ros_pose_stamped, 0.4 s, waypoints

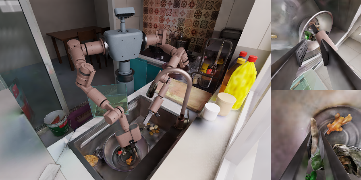R 630 -223 -147, 29 15 -94, -9 -98 -18, 13. L 561 -105 3, 26 -72 -65, 66 -36 66, 30. Camera 1101 -463 706, -73 38 -56, 46 89 0
right_pose: {position: {x: 0.6298, y: -0.2226, z: -0.1474}, orientation: {x: -0.984, y: 0.057, z: -0.145, w: 0.083}}
right_gripper: {position: 0.0131}
left_pose: {position: {x: 0.5611, y: -0.1055, z: 0.0033}, orientation: {x: 0.824, y: 0.383, z: -0.039, w: 0.417}}
left_gripper: {position: 0.0295}

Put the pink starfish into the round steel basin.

right_pose: {position: {x: 0.6298, y: -0.2226, z: -0.1494}, orientation: {x: -0.984, y: 0.058, z: -0.144, w: 0.084}}
right_gripper: {position: 0.0112}
left_pose: {position: {x: 0.5619, y: -0.1050, z: 0.0029}, orientation: {x: 0.823, y: 0.386, z: -0.033, w: 0.416}}
left_gripper: {position: 0.0298}
